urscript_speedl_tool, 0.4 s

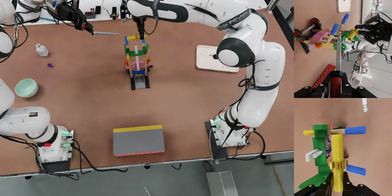R -39 724 724, 4 100 -2, -12 3 99, 21. L -321 678 736, 81 39 -44, 41 -91 -4, 22. Camera 1050, -1 91 42, 100 1 0

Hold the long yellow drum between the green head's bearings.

speedl(in_tool([0.001, -0.016, 0.033, 0.00, 0.00, 0.00]), a=5) # right
rq_move(255) # right
speedl(in_tool([0.000, 0.000, 0.000, 0.00, 0.00, 0.00]), a=5) # left
rq_move(254) # left
